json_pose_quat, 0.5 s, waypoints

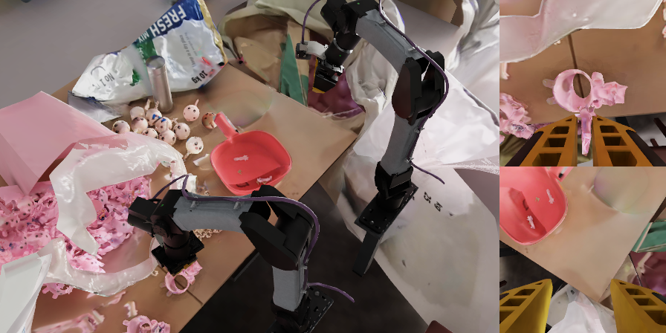R 316 -286 234, 30 28 -91, 51 -85 -9, 54. L 279 304 86, 1 6 -100, -18 -98 -6, 9. Camera -165 580 1137, 39 -46 -80, -77 -64 0
{"right": {"position": [0.316, -0.286, 0.234], "rotation": [0.097, -0.945, -0.253, -0.184], "gripper": 0.054}, "left": {"position": [0.279, 0.304, 0.086], "rotation": [0.031, -0.996, 0.089, -0.004], "gripper": 0.009}}

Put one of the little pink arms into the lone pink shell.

{"left": {"position": [0.286, 0.324, 0.059], "rotation": [0.035, -0.993, 0.108, -0.041], "gripper": 0.000}}
